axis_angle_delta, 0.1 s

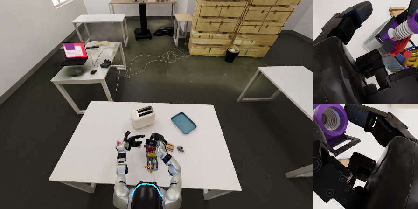R 380 11 131, -12 51 -85, 99 16 -4, 35, tips 4 63 132, 2 107 128, -40 44 61. L 407 82 145, 10 -96 25, -80 7 60, 88, tips -10 -31 131, -11 -137 134, -41 -42 56. Camera -64 -54 1088, 67 3 -74, 4 -100 0

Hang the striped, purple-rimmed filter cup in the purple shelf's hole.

right position: 0.4 0.0 -0.5; rotation: -0.24 -0.97 -0.04 1.6; gripper: 0.0; index: 0.0 0.0 0.0
left position: 0.0 0.0 0.0; rotation: -0.52 0.61 -0.60 0.1; gripper: 9.4; thumb: 0.0 -0.1 0.0; index: 0.0 0.1 0.0
